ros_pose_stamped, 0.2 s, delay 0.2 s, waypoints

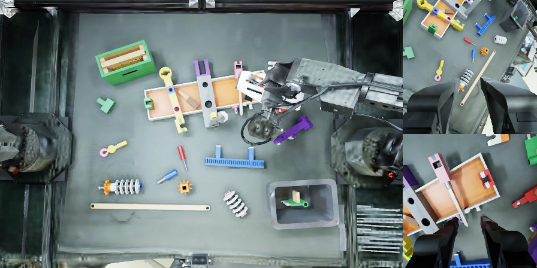R 140 -144 90, 3 14 -99, -29 -95 -14, 32. L 2 309 320, 0 -68 -73, -70 -53 49, 26. Camera -5 -7 717, 7 1 -100, 1 -100 0
right_pose: {position: {x: 0.1396, y: -0.1437, z: 0.0901}, orientation: {x: -0.986, y: 0.149, z: -0.006, w: 0.071}}
right_gripper: {position: 0.0317}
left_pose: {position: {x: 0.0021, y: 0.3091, z: 0.3203}, orientation: {x: 0.863, y: -0.350, z: 0.136, w: 0.339}}
left_gripper: {position: 0.0260}

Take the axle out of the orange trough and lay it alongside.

right_pose: {position: {x: 0.1441, y: -0.1321, z: 0.0959}, orientation: {x: -0.995, y: 0.067, z: -0.062, w: 0.049}}
right_gripper: {position: 0.0322}
left_pose: {position: {x: 0.0017, y: 0.3091, z: 0.3201}, orientation: {x: 0.866, y: -0.343, z: 0.137, w: 0.336}}
left_gripper: {position: 0.0264}
